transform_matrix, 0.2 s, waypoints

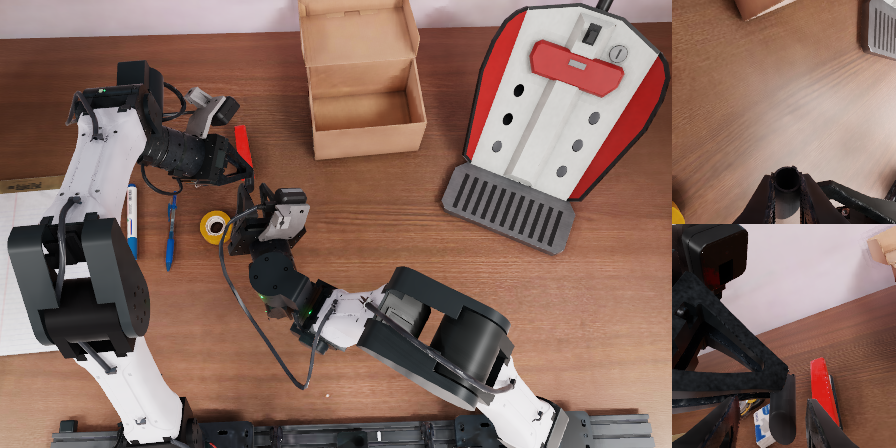R 361 142 139, 96 28 -5, 22 -85 -48, 33. L 395 157 139, 5 -69 -72, -33 -70 64, 12. Camera 18 25 913, 35 -1 -94, -3 -100 0
right matrix: 0.178 0.219 0.959 0.361 -0.454 -0.847 0.277 0.142 0.873 -0.485 -0.052 0.139; gripper: 0.033
left matrix: 0.944 -0.325 0.050 0.395 -0.203 -0.696 -0.688 0.157 0.258 0.640 -0.724 0.139; gripper: 0.012

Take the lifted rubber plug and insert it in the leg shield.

right matrix: 0.190 0.220 0.957 0.361 -0.429 -0.858 0.283 0.143 0.883 -0.464 -0.069 0.129; gripper: 0.034
left gripper: 0.005
